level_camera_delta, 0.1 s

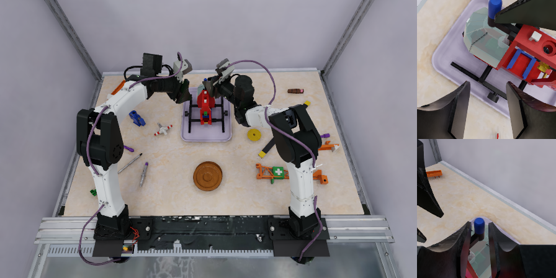R -22 679 651, -70 -5 71, 71 -1 70, 24. L -107 714 619, 72 55 43, 52 -2 -85, 48. Camera 855, -2 87 49, 100 2 0

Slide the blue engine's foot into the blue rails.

R515492483500500500499 L481504492486476506501
